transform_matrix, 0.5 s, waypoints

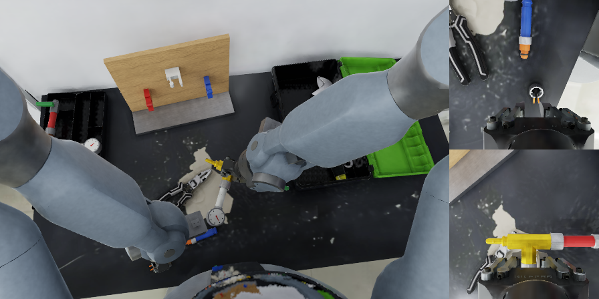R 340 -22 92, 16 27 -95, -39 -87 -31, 24. L 165 177 75, -8 22 -97, -96 -28 1, 25. Camera 111 15 940, 34 -4 -94, -12 -99 0
right matrix: 0.907 -0.388 0.164 0.340 -0.419 -0.868 0.267 -0.022 0.039 -0.311 -0.950 0.092; gripper: 0.024
left matrix: 0.274 -0.958 -0.081 0.165 -0.932 -0.285 0.222 0.177 -0.236 0.014 -0.972 0.075; gripper: 0.025

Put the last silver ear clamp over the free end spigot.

right matrix: 0.907 -0.389 0.164 0.340 -0.420 -0.868 0.265 -0.022 0.039 -0.309 -0.950 0.092; gripper: 0.000
left matrix: 0.297 -0.952 -0.078 0.157 -0.920 -0.307 0.244 0.167 -0.256 0.000 -0.967 0.073
